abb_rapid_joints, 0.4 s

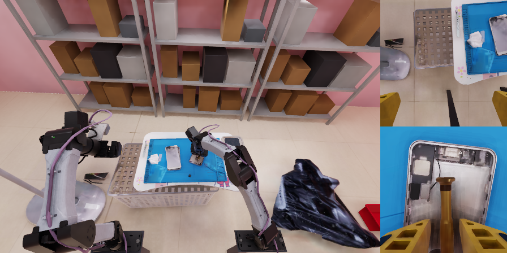R joints 33 137 109 -48 14 44, 451 -62 18, 32 -7 -94, -22 -98 0, 29. L joints 12 78 97 -83 7 12, 278 349 309, 44 -3 -90, -4 -100 2, 94. Camera -103 13 897, 66 -2 -75, -1 -100 2
T_ROB_R: MoveAbsJ [33.2,137.4,109.1,-48.0,13.6,43.9], vmax, fine, tool0;
T_ROB_R: g_MoveTo 28.6;
T_ROB_L: MoveAbsJ [11.8,77.9,96.8,-83.3,6.9,12.1], vmax, fine, tool0;
T_ROB_L: g_MoveTo 94.4;

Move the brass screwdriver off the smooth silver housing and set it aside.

T_ROB_R: MoveAbsJ [33.3,137.5,109.0,-48.2,13.9,43.8], vmax, fine, tool0;
T_ROB_R: g_MoveTo 18.0;
